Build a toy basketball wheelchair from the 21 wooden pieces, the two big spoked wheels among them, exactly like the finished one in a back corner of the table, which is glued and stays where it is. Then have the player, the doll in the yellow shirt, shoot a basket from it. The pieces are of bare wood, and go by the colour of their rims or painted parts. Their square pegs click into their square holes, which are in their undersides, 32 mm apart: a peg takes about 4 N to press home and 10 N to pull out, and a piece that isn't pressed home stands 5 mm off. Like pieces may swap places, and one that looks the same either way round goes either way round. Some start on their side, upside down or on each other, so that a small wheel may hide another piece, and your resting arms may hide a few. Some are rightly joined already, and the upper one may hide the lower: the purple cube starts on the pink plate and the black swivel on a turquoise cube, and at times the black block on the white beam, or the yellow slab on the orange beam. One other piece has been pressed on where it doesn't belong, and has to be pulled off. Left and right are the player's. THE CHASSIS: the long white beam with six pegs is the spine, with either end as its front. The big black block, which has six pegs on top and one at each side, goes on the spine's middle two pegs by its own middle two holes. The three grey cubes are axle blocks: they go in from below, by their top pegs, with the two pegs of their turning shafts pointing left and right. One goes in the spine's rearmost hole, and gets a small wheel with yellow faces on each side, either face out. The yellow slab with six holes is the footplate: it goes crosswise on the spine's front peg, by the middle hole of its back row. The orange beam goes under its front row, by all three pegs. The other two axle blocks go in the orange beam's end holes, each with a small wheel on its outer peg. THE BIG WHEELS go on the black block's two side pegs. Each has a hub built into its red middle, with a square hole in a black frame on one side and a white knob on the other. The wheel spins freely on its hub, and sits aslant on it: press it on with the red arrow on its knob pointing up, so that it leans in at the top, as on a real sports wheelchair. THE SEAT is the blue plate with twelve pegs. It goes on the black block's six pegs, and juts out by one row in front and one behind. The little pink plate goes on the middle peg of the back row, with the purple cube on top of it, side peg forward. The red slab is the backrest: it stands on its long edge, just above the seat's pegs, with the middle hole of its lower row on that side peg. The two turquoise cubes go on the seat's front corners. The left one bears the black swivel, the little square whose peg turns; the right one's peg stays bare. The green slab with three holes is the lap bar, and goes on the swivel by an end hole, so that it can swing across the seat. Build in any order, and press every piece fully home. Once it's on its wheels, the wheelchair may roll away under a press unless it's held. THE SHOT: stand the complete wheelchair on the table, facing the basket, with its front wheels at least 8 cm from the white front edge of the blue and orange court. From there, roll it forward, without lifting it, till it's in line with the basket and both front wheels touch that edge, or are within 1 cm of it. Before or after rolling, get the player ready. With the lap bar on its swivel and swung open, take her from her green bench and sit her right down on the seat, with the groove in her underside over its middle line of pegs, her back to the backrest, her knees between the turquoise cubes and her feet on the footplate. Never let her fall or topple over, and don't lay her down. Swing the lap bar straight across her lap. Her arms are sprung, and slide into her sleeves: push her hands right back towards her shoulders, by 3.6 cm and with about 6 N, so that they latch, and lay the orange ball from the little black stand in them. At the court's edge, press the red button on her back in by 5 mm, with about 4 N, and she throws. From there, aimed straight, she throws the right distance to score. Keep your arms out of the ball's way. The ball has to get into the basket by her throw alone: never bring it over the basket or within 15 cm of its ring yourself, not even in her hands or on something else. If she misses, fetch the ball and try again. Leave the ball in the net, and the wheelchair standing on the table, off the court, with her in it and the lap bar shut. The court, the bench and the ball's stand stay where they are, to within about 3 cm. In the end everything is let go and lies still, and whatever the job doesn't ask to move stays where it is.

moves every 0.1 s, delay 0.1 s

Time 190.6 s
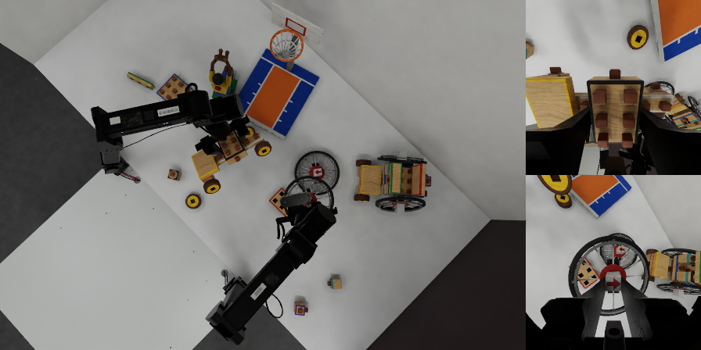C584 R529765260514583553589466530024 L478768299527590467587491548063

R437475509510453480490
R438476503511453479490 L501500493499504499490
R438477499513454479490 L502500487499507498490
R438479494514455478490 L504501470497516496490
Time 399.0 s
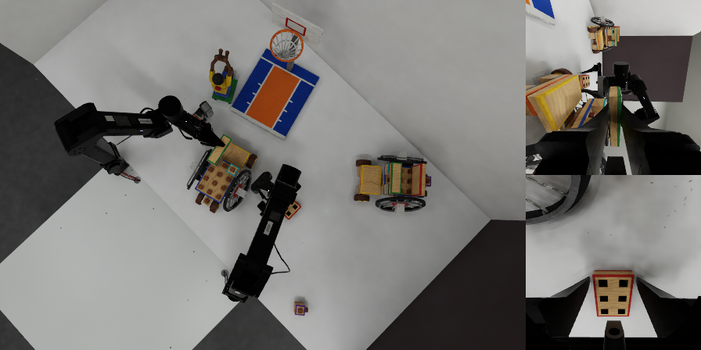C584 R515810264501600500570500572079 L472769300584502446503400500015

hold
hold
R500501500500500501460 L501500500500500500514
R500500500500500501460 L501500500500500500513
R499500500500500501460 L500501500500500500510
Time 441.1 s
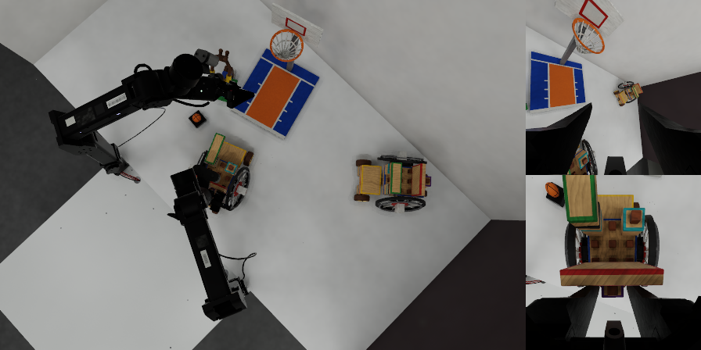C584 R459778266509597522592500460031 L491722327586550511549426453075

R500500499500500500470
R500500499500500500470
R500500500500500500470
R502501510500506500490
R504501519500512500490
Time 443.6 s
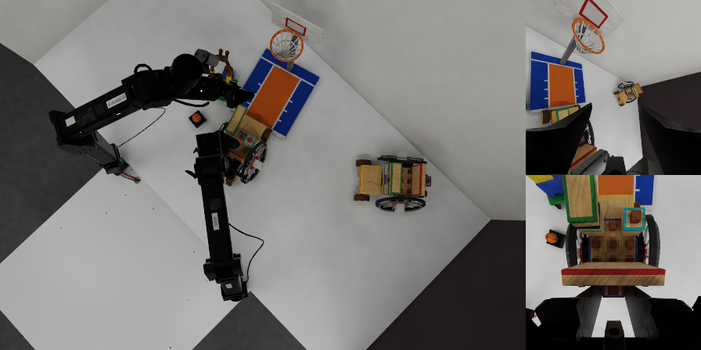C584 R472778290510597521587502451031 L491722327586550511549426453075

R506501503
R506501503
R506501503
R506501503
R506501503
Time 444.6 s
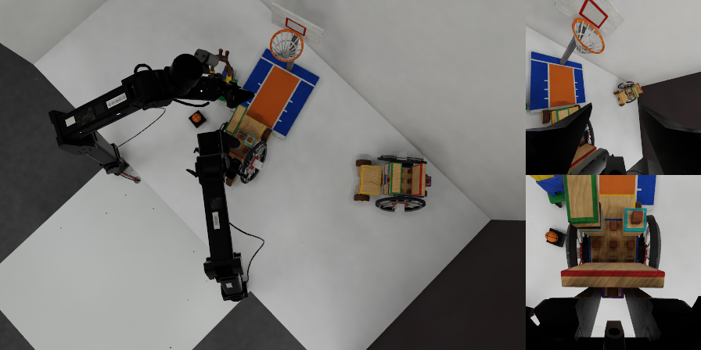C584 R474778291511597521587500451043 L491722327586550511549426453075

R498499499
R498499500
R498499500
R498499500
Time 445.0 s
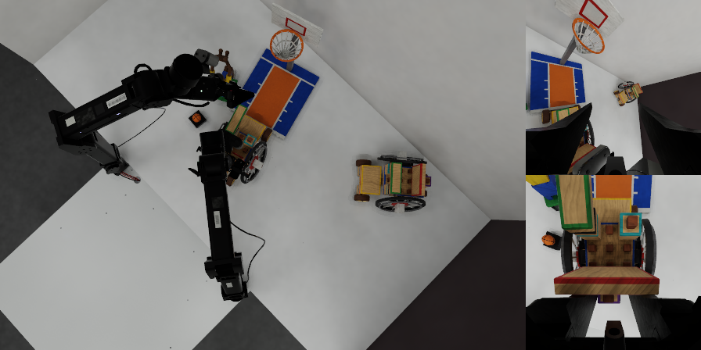C584 R474778291511597521587500451043 L491722327586550511549426453075

R497491498 L497512507502495504500
R496484496 L494524514505490509500
R494471490 L486538522511484517506
R493463485500500502500 L479546527515480522506
R494451477504500503500 L472553529518479525508
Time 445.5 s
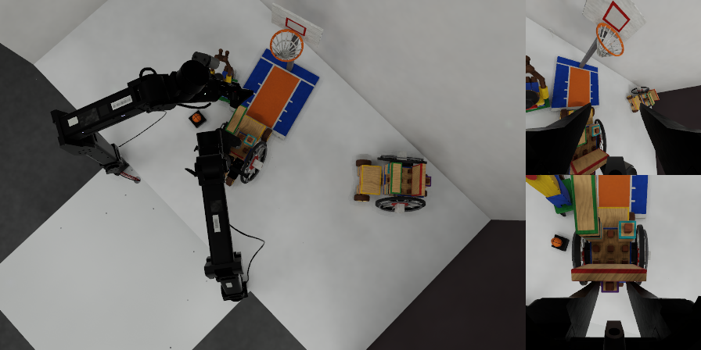C584 R474770291512596524587501451043 L488733333574561528566439456079

R497443470508500504500 L467555528520480525506
R498447470509500504500 L461554525522482525505
R498459473507500504500 L457550523524483524500
R497482484502499502500 L463538520521487519500
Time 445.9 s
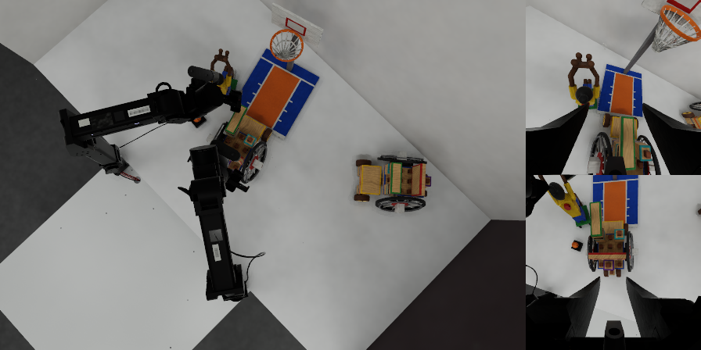C584 R474749282509593536587510451043 L474756342540570559591477465086

R496495492 L471528519518490515500
R496501496 L485511513511495507500
R496502497 L495502507505498502500
R496502497 L500497504
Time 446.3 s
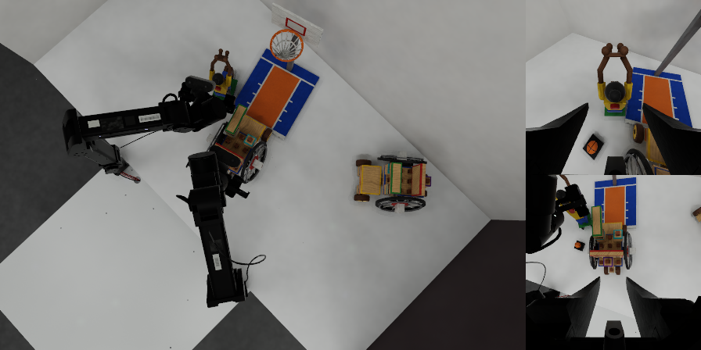C584 R474745279509592538587511451043 L465767348521563575596500473087

R496502498 L499498502
R496502498 L499498501
R496502498 L499498501
R497501499 L499498501
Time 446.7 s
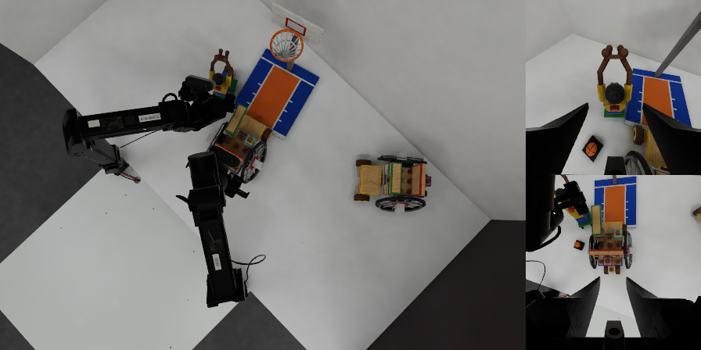C584 R474745279509592537587511452043 L465767348522563575596499473087

R498501499 L499498501
hold
hold
hold
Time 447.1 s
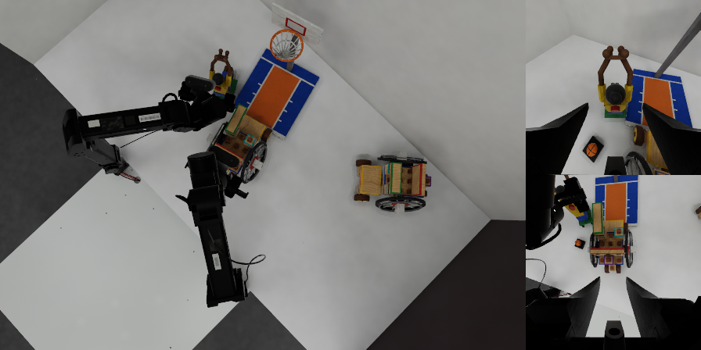C584 R473745279508593537587512452043 L465767348521562575596500473087

L503508511
L507517521
L508520521
L508516514
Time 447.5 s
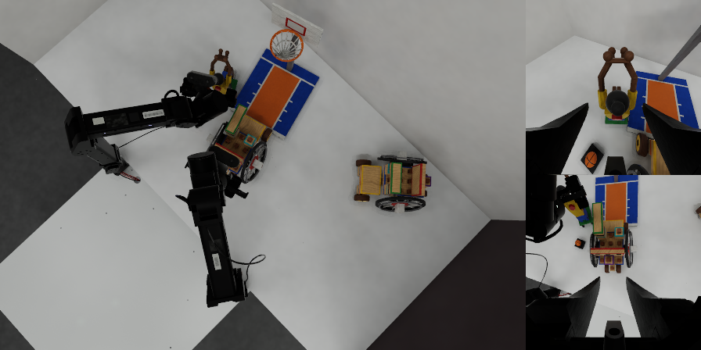C584 R473745279508593537587512452043 L466771355519562576597501475087

L506509509
L505508507500502499500
L503506503
L503504500
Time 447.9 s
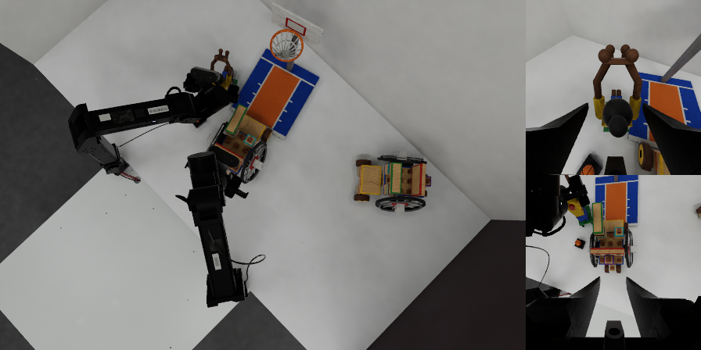C584 R473746279508593537587512452043 L467773358521561577597500474087

L502503499
L502503499
L502503499
L502503499
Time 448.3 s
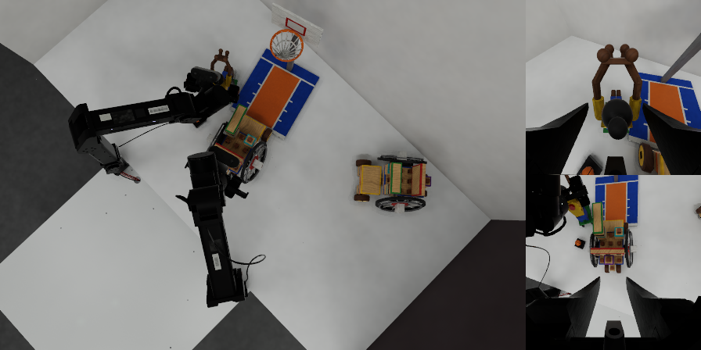C584 R473745279508593537587512452043 L467773358521561577596500473087

L501502499
hold
hold
hold
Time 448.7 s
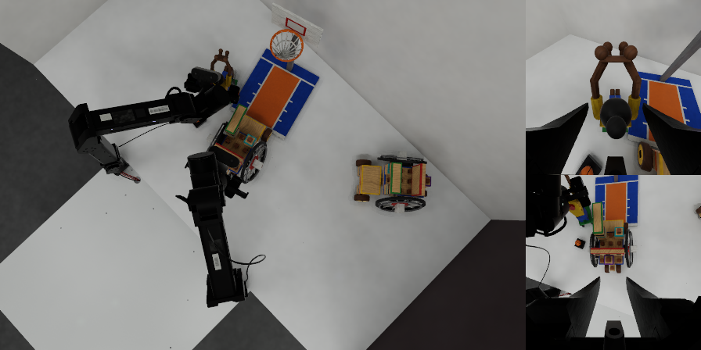C584 R473745279508593537587512452043 L467774358522561576596500473087

hold
L500500500500500500460
L500500500500500500460
L500500500500500500460
L500500500500500500460
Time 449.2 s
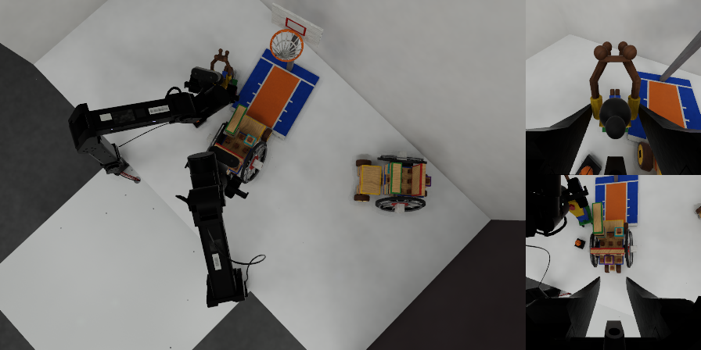C584 R473745279508593537587512452043 L467774358522561576596500473071

L500500500500500500460
L500500500500500500460
R499503493500500501500 L500497500
R499507486500500502500 L500493500
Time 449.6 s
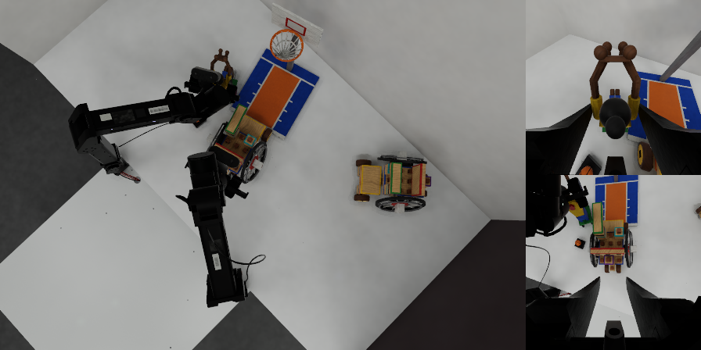C584 R473746277508593536587511452043 L467774358522561576596500473071

R498514476501499504500 L501482498
R498522469502498504500 L503471498
R498529465503498505500 L509458493502500497490
R497534465503498505500 L512452489502500495490
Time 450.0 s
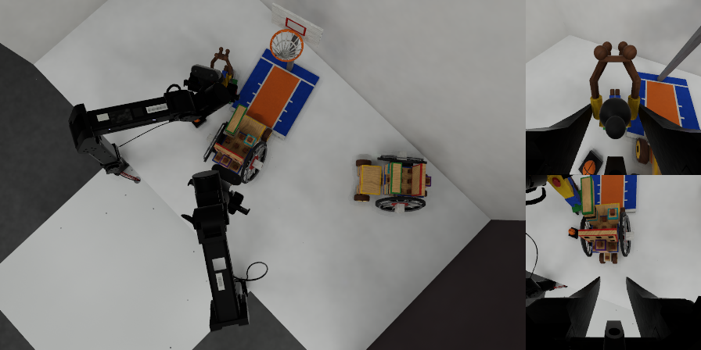C584 R473754266503594535587515453043 L468768356522563574596500471071

R496541464503498505500 L510449485502500495490
R496546463503498504500 L506449484502500495490
R496546466503498504500 L502449482502500496490
R497544470503498504500 L500448481502500495490
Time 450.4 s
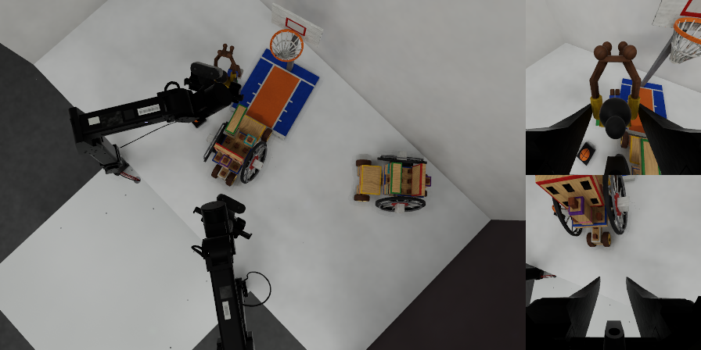C584 R473774247497593536587520455043 L474748349529562573594493467071

R497527484503499503500 L499453476502500494490
R498511495502499502500 L500457472502500493490
R498501502 L501462466501501492490
R499499502 L502465463501501491490
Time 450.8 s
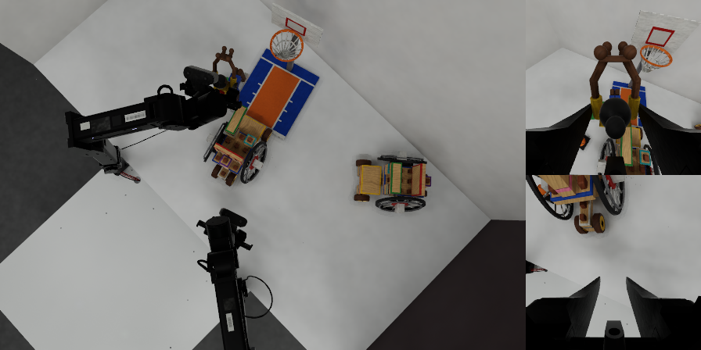C584 R472782242494593536586523455043 L476732337537560571592486464071

R500498502 L500466462501502490490
R500498502 L498467462500502490490
R499498502 L499478464500501494490
R499498502 L502489466500501498490
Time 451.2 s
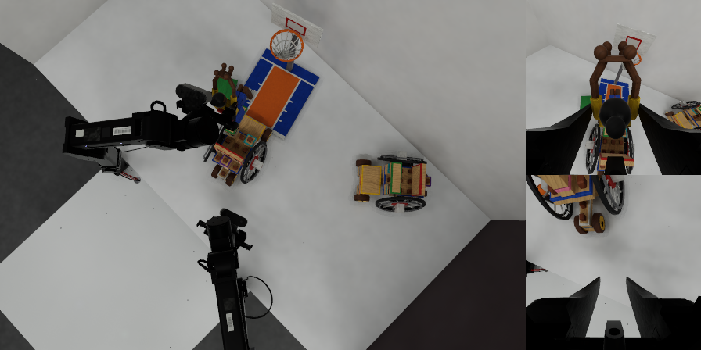C584 R472782242494593536586523455043 L477722320548557567587475458071

R499498501 L507510469502501506490
R500499501 L509521471503502511490
L507526476505501513490
L504524481506501512490
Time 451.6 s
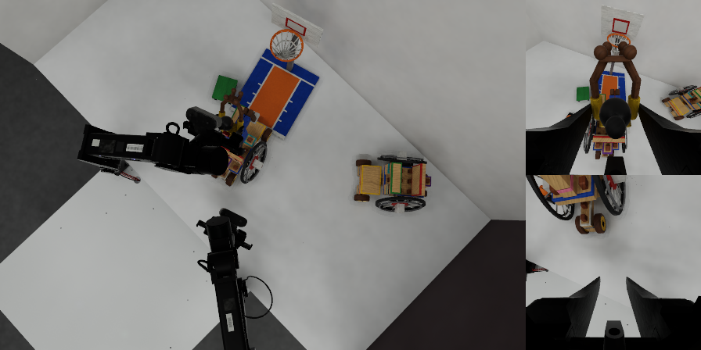C584 R472782242494593537587524456043 L481729308544563564587485454071

L500518491506499509490
L498513500506498506490
L497511504505498503490
L499511504504499500490
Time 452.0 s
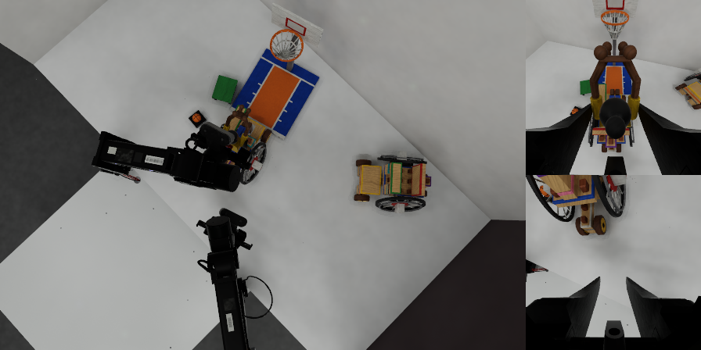C584 R472782242494593537587524456043 L482740303536566565588500452071

L500505503503499497490
L500500503503499497490
L500496504503499497490
L499494504503499497490
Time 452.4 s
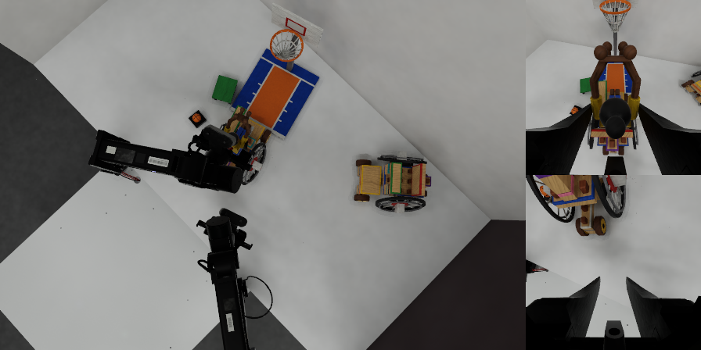C584 R472782242494593537587524456043 L482745303535566566588501452071

L499492504503499498490
L499491504503499498490
L499492504503499498490
L498493504503499499490
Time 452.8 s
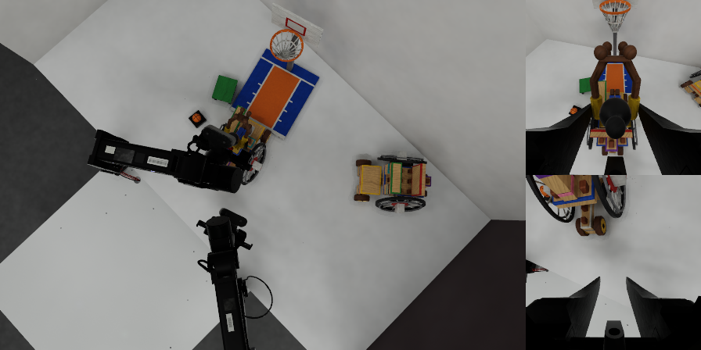C584 R472782242494593537587524456043 L482745303536566566588500452071

L499493504503499499490
L499495503
L499498502
hold
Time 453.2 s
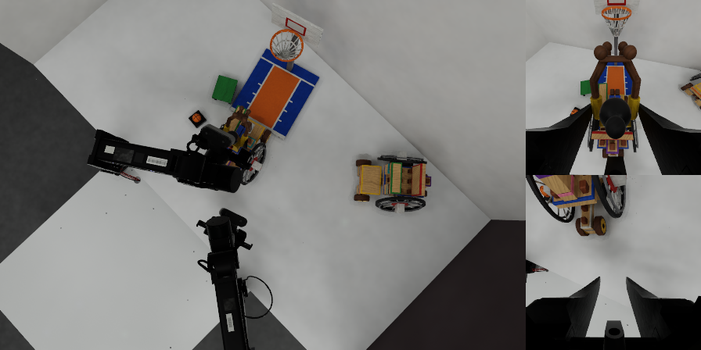C584 R472782242494593537587524456043 L482743304536564568588500453071

hold
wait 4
L499505499
L497511497
L496514496
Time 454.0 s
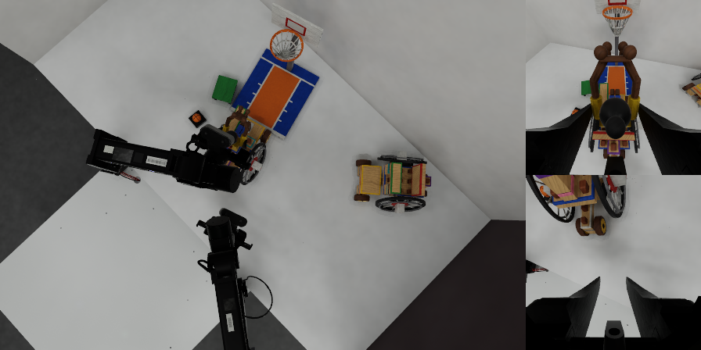C584 R472782242494593537587524456043 L481745304535564568588502453071

L497513495500501498490
L498511497
L499508499
L500508500
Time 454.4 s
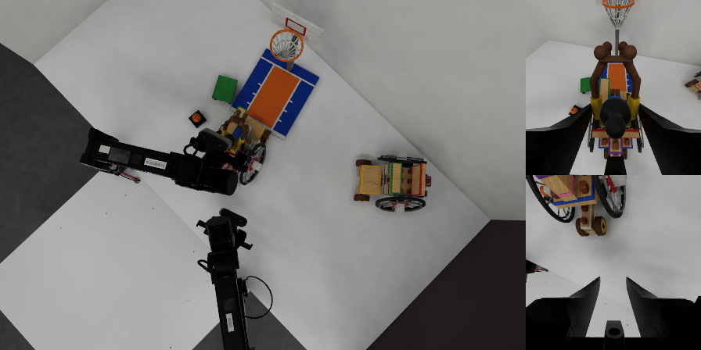C584 R472782242494593537587524456043 L480750303537564568588500452071

L500507499
L501507499
L501507500
L500504500
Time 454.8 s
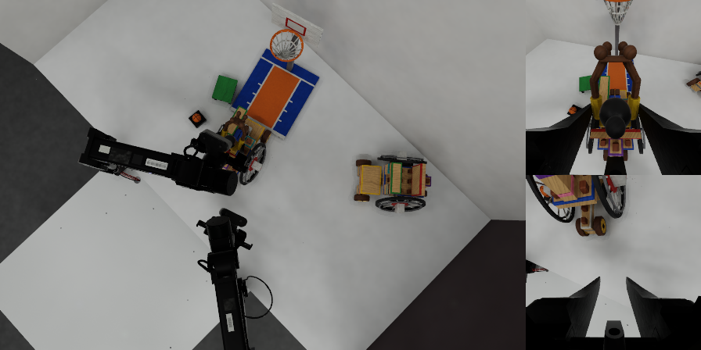C584 R472782242494593537587524456043 L480753303537564568588500452071

hold
hold
hold
hold
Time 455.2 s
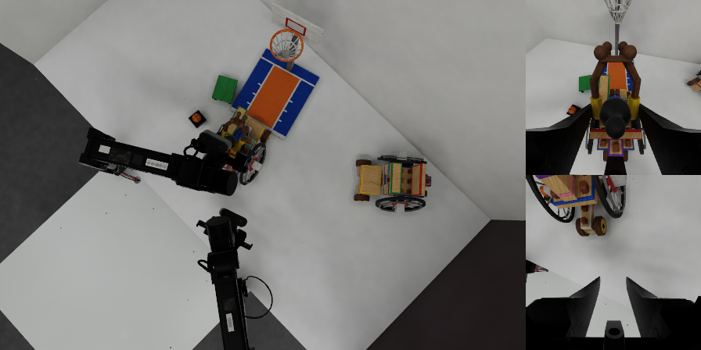C584 R472782242494593537587524456043 L479753303537563568588500452071

L500502498
L499504497
L500506497
L500508498
L500505498
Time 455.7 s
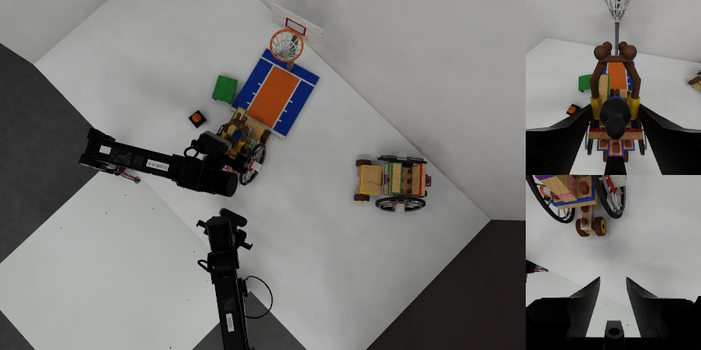C584 R472782242494593537587524456043 L479755303537563568588501452071

L500501498
L500501498
L500501498
L500501498
L500501498
hold
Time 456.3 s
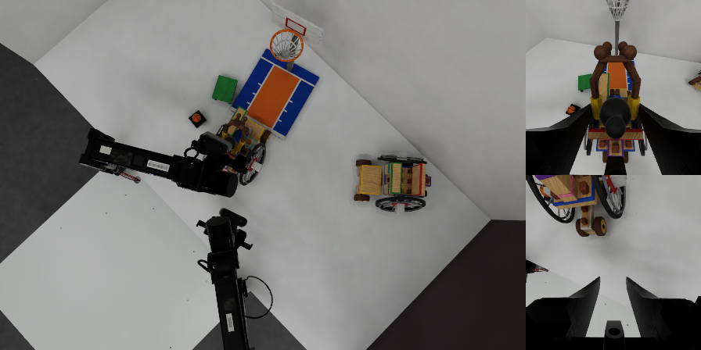C584 R472782242494593537587524456043 L479756302537563568588500452071

hold
hold
hold
L500501500499500501514
L500501500499500501513
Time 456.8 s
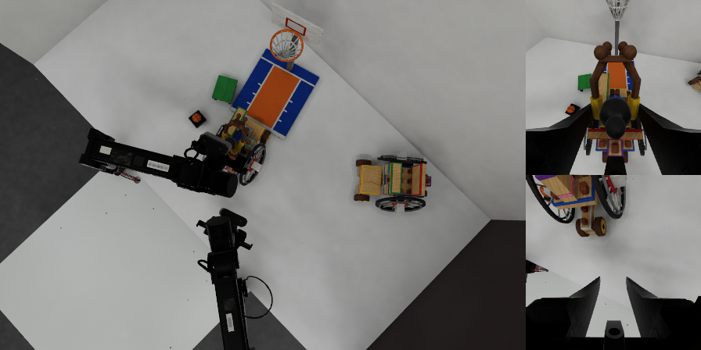C584 R472782242494593537587524456043 L479756302537563568588500452072

L500501499499500501511
L499503500
L500503500
L500503499
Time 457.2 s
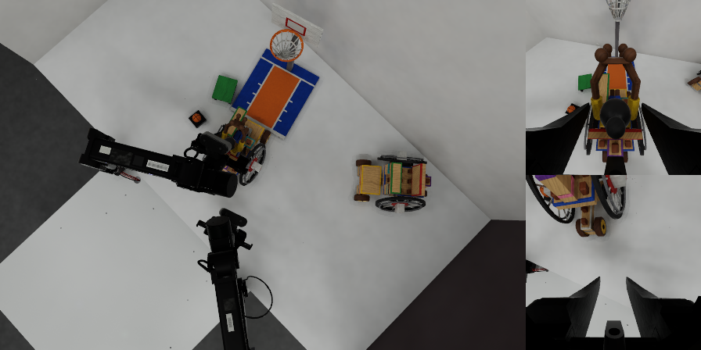C584 R472782242494593537587524456043 L479755302537563568588500452083

L500503499
L497497494
L494492489
L490483481
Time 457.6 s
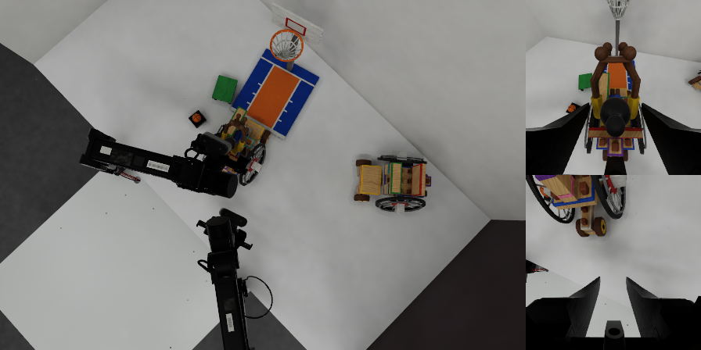C584 R472782242494593537587524456043 L479754300537564567588500452083

L487478478499501499500
L495467490493503495500
L505457504488505492500
L512443516486510487494
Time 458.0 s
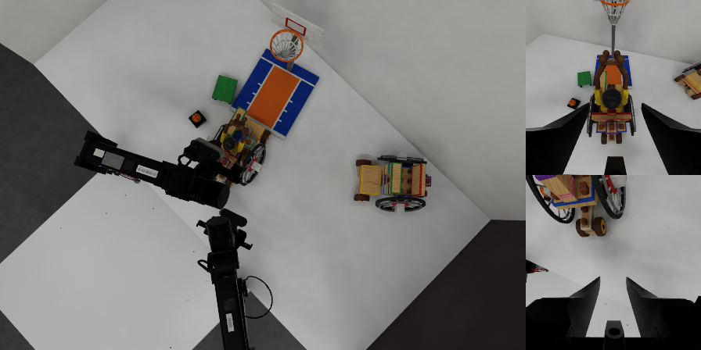C584 R472782242494593537587524456043 L478741296544567560586489450083

L514437519487515484494
L513441521492519485491
L511449521497522489494
L510481528503530502492
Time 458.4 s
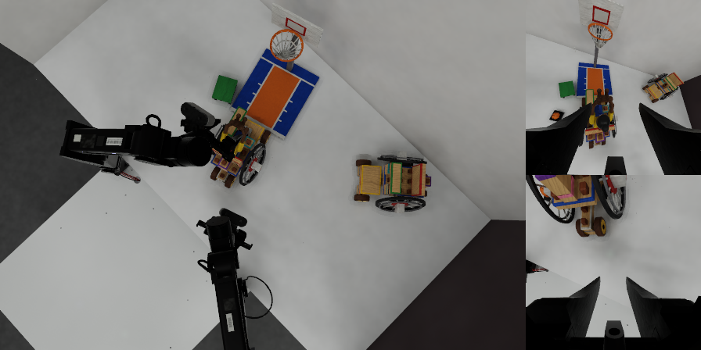C584 R472782242494593537587524456043 L481718306566563541571466438073

L510508534508537513494
L506521539510543514494
L500521539509547511500
L497523536507544504500
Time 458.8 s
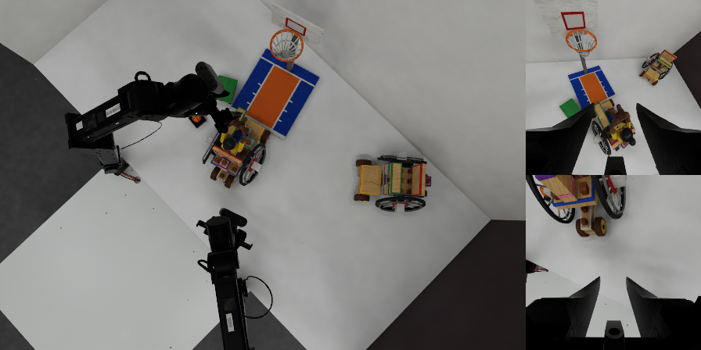C584 R472782242494593537587524456043 L482723324569571514539481410065

L498532531504540502500
L501545524499531500500
L500557520495524501500
L496562517493520499500
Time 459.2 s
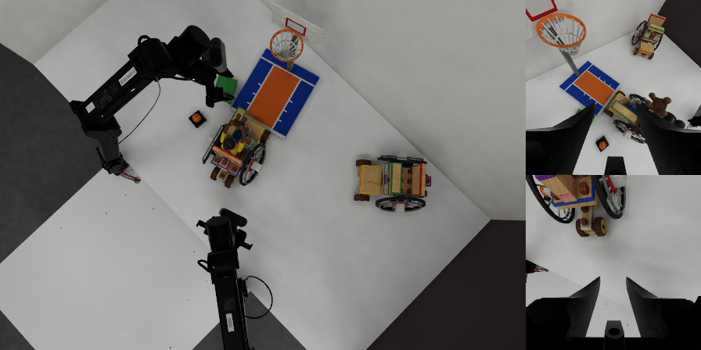C584 R472782242494593537587524456043 L480743336564576486504479402065

L492561517492518496500
L492552511493515493500
L494543504494512491500
L501523498497508492500
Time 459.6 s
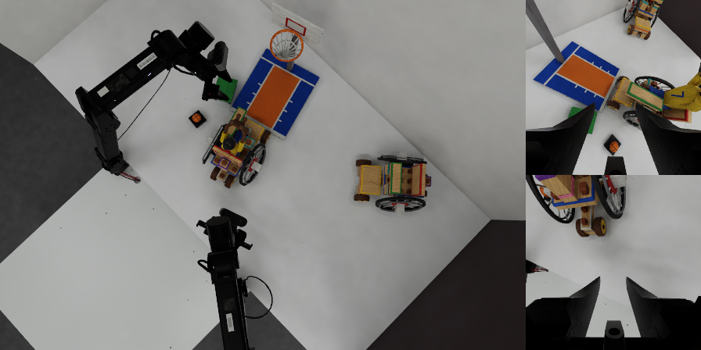C584 R472782242494593537587524456043 L475767342561572468488468406065

L506507497499505494500
L507497496500503495500
L504498496499502497500
L503498496499502497500
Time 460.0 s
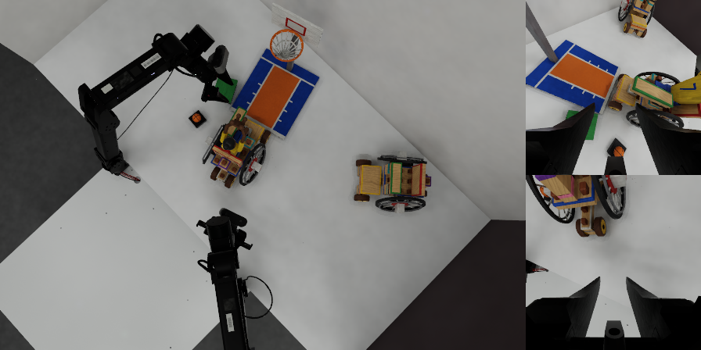C584 R472782242494593537587524456043 L475769342562571466485469406065

L503498497499502497500
L503497497499502498500
L502497497499502498500
L502498497
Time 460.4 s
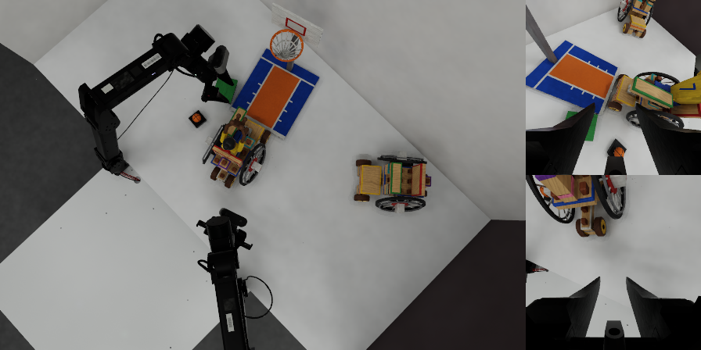C584 R472782242494593537587524456043 L476768342563570466484468407065

L501499498
hold
hold
hold
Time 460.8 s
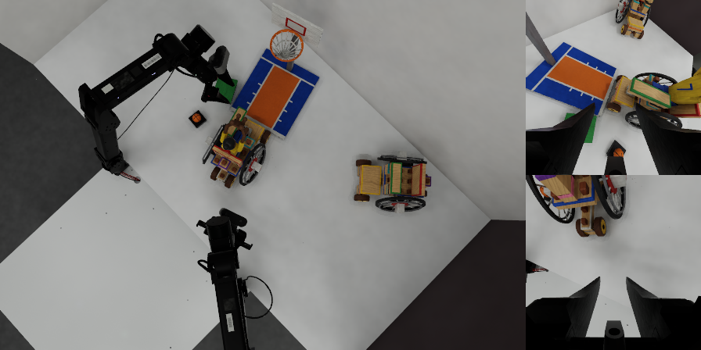C584 R472782242494593537587524456043 L476768341563569465483468407065

L506508495499500499500
L512516491
L518511491
L521503495
L521500495
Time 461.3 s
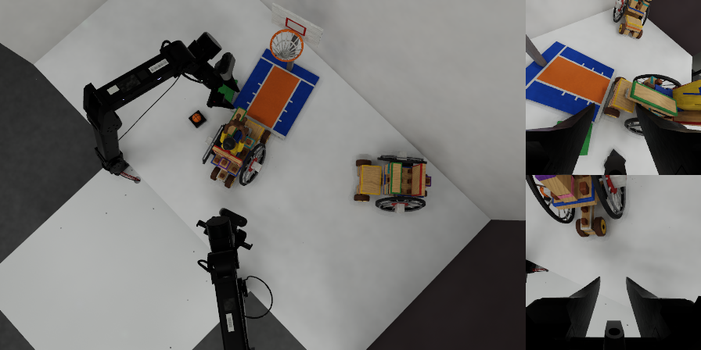C584 R472782242494593537587524456043 L482772337563568463481467408065

L521500494
L519500491
L518500490
L516500487
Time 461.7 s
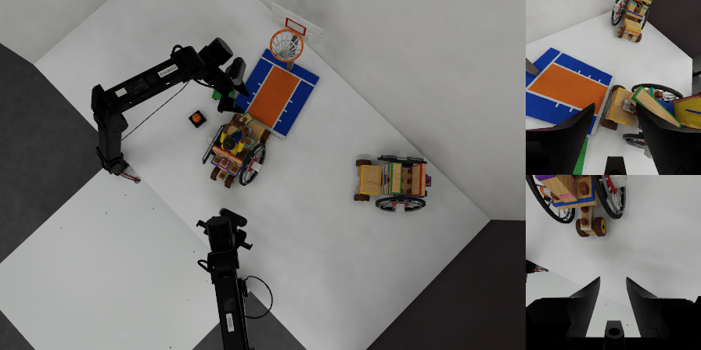C584 R472782242494593537587524456043 L489772333563568462481467408065

L514500486
L509502489494497501500
L504505493487497503500
L502506494483498504500
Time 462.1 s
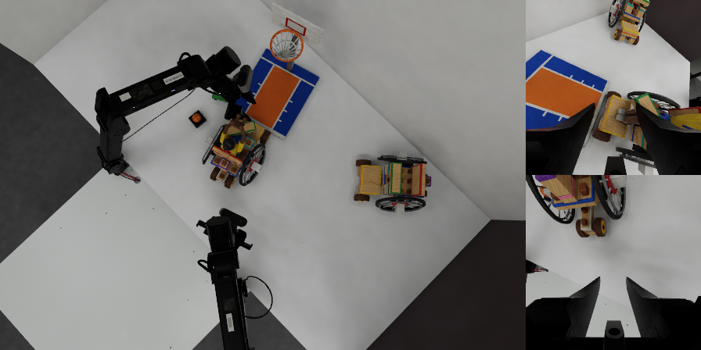C584 R472782242494593537587524456043 L493772328563566459482460410065

L501506492481498505500
L501503491481499505500
L502503491481499504500
L502502487488499503500
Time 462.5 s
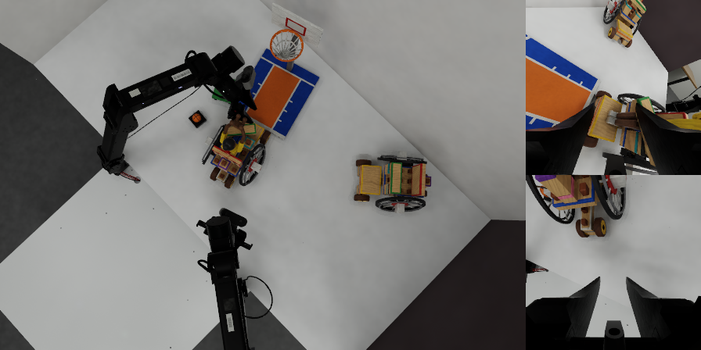C584 R472782242494593537587524456043 L494774325560559446486442420065

L502500483495499502500
L503498483
L502497487
L501499493
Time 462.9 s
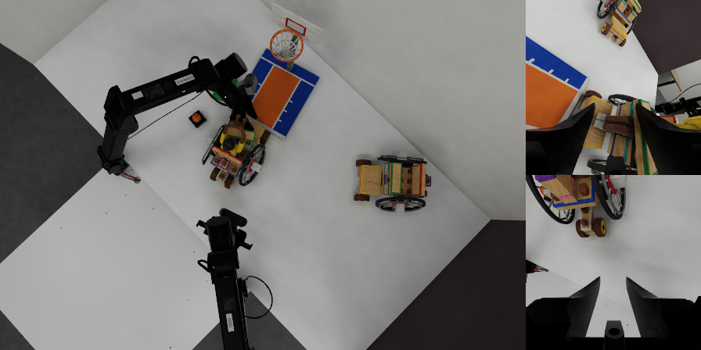C584 R472782242494593537587524456043 L495775319559556441487435425065

L501500496
hold
hold
L500501502
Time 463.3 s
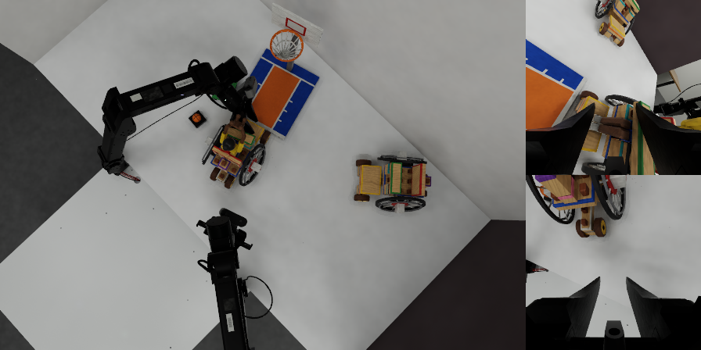C584 R472782242494593537587524456043 L495774317559555441487435425065

L500501502
L501499506
L502498511
L501498512
